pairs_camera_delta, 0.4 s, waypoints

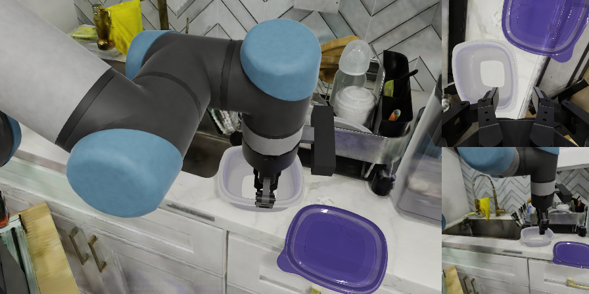R 72 59 589, 5 51 86, -12 85 -51, 46. Camera 559, 0 -76 -66

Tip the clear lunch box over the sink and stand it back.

position x=+9 y=+7 z=+2 rotation rx=+0.6 ry=-0.2 rz=+0.0 grip=-2
